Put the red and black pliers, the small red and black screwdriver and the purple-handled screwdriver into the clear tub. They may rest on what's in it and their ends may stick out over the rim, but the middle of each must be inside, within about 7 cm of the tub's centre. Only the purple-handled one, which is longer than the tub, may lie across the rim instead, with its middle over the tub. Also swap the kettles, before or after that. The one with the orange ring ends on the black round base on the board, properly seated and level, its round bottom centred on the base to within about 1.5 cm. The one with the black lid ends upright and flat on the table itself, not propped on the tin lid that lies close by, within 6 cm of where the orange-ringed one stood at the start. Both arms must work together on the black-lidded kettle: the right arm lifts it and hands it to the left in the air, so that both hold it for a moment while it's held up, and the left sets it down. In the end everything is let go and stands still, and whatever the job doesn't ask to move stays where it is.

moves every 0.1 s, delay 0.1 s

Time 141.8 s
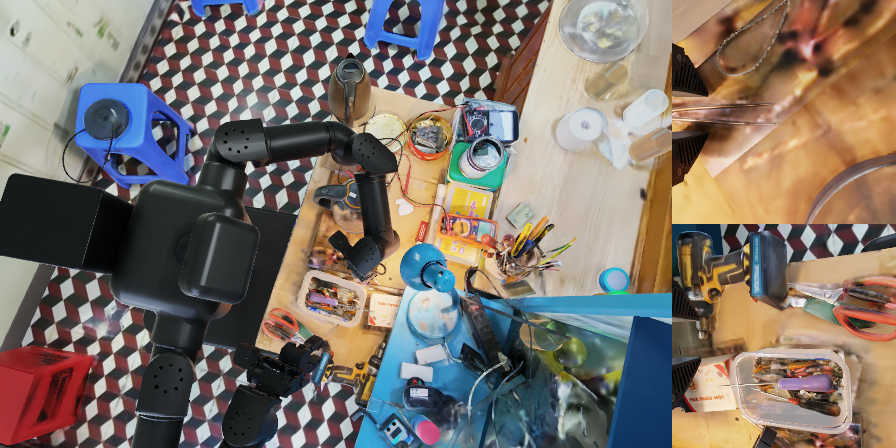C579 R485803222535593510528480594030e414730143 L519866281511599495577495564030e507761346

L497485501
L492475501
L485469502
L477464501
L473461501
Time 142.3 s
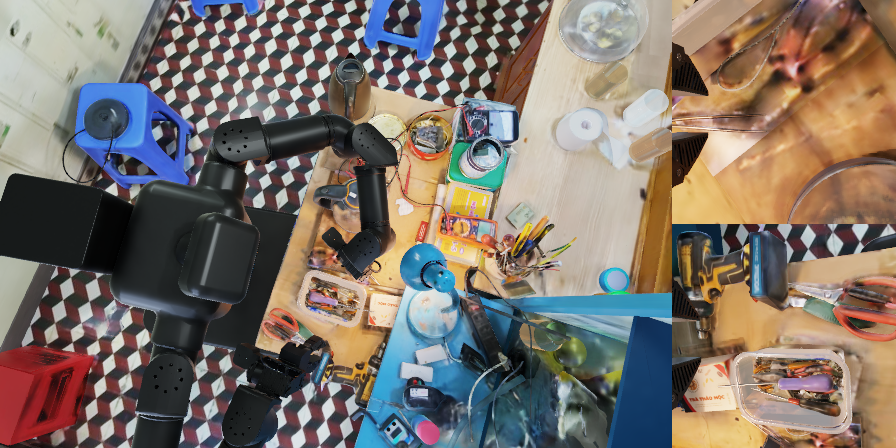C579 R485803222535593510528480594030e414730143 L512854283510599496576494564030e507758351

L470460501
L471460501
L476467501
L482474501
L491486501
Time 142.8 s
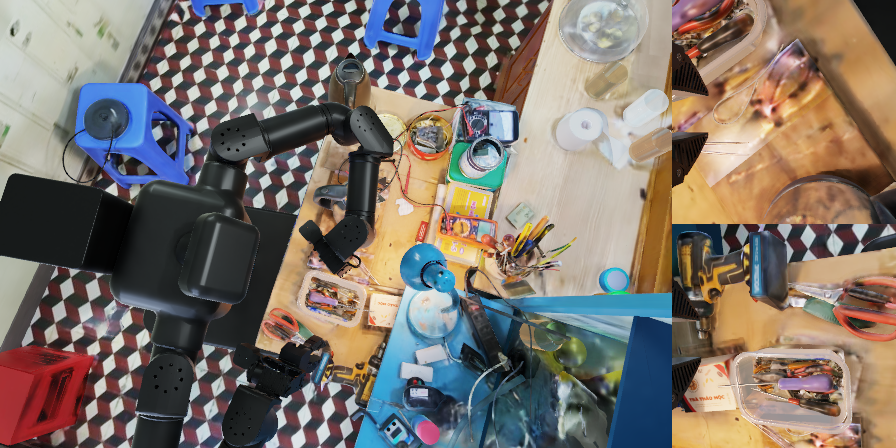C579 R485803222535593510528480594030e414730143 L498836284510599496577495564030e507754357

L498495499
L501498500
hold
hold
hold
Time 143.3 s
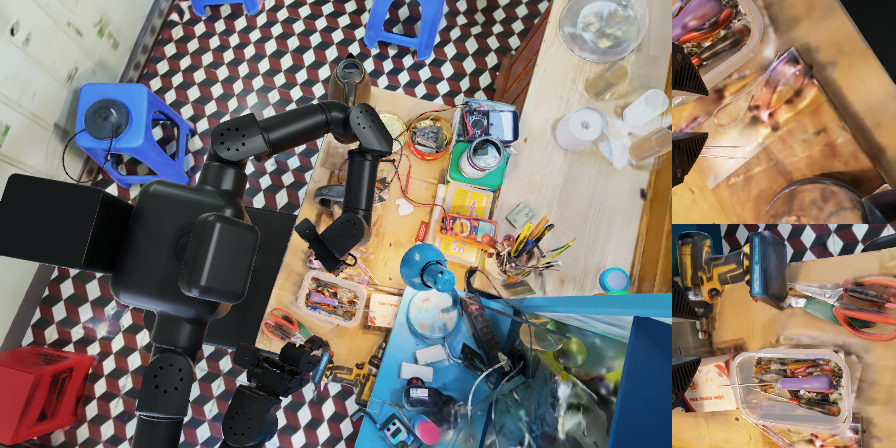C579 R485803222535593510528480594030e414730143 L497835284510599495577495564030e507753357

hold
hold
hold
hold
hold
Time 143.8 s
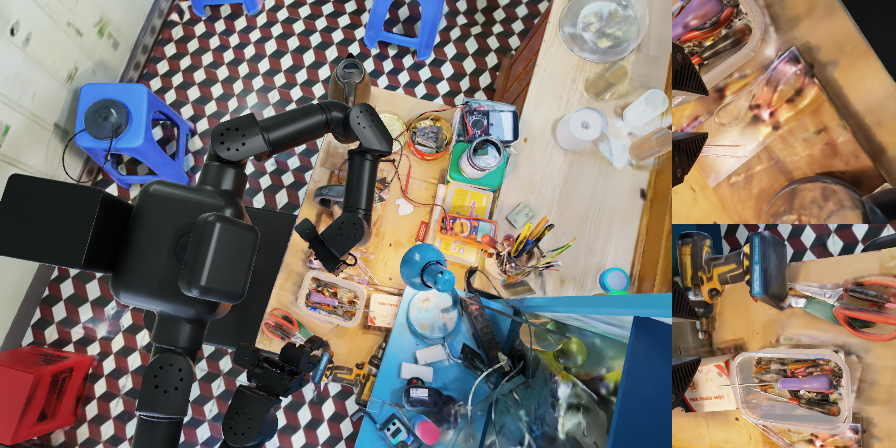C579 R485803222535593510528480594030e414730143 L498835284511599495577495564030e507753358

hold
hold
hold
hold
hold
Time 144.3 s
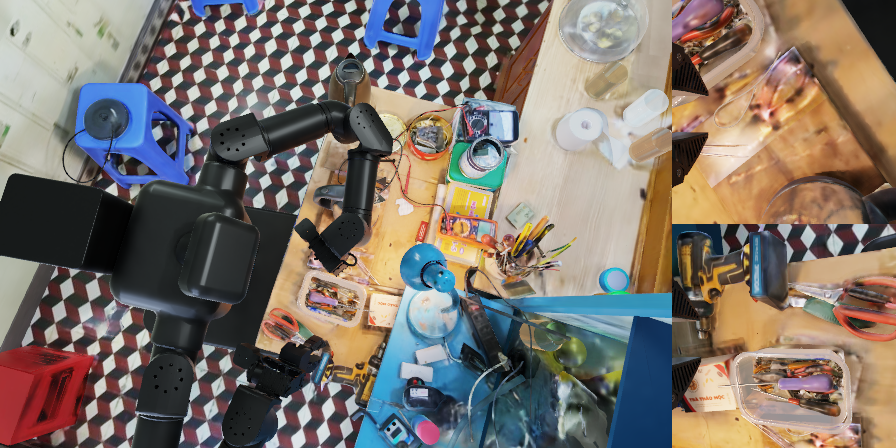C579 R485803222535593510528480594030e414730143 L498835284511599495577495564030e507753358

done
